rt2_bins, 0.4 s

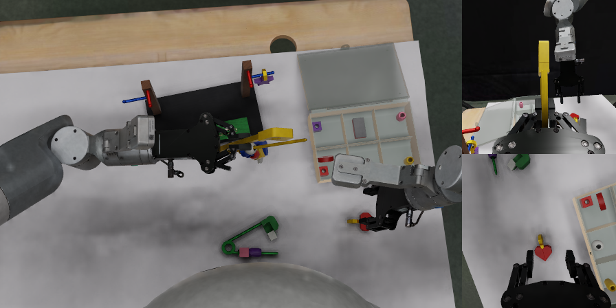R 231 -229 109, -2 35 -94, 95 -28 -12, 44. L 332 -25 226, -6 -99 12, -100 6 -5, 8. Camera 133 11 1190, 19 -2 -98, -8 -100 0

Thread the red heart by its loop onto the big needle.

0 121 121 118 119 117 147 94 128 128 128 128 128 128 255
